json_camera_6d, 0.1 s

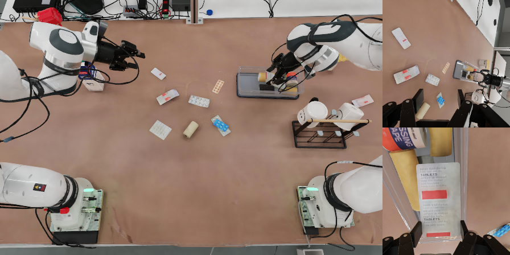R 363 -236 1071, -42 30 86, -12 92 -38, 67. L -207 -263 906, 75 3 66, 60 -45 -66, 62. Camera 1038, -2 -36 -93
{"right": {"position": [0.363, -0.236, 1.071], "rotation": [0.900, 0.263, 0.348, -0.120, 0.916, -0.382], "gripper": 0.067}, "left": {"position": [-0.207, -0.263, 0.906], "rotation": [-0.273, -0.894, 0.354, 0.601, -0.446, -0.663], "gripper": 0.062}}

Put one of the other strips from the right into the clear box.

{"right": {"position": [0.359, -0.240, 1.090], "rotation": [0.893, 0.254, 0.372, -0.114, 0.926, -0.359], "gripper": 0.026}, "left": {"position": [-0.208, -0.263, 0.906], "rotation": [-0.273, -0.894, 0.355, 0.601, -0.447, -0.662], "gripper": 0.062}}
